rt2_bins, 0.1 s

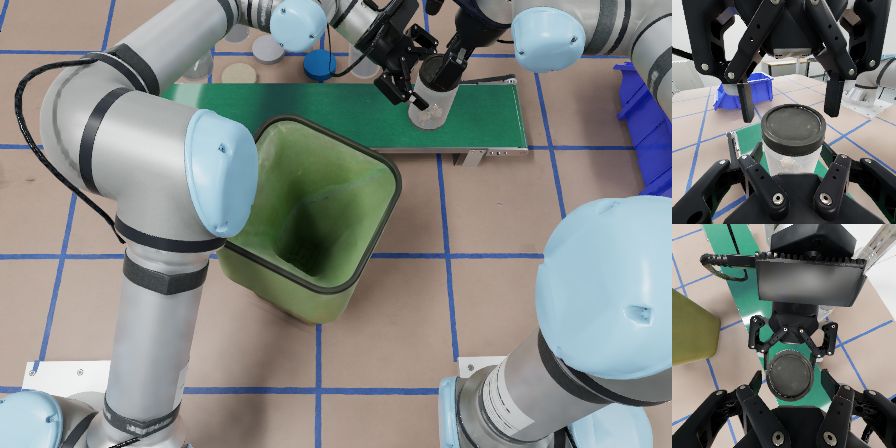R 579 -217 213, 11 22 -97, 90 -43 0, 87. L 576 -219 155, -45 -77 -45, -87 50 0, 87. Camera 0 -5 926, 38 -3 -93, -2 -100 3

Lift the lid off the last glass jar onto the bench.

0 128 128 128 128 128 128 0 128 128 128 128 128 128 0
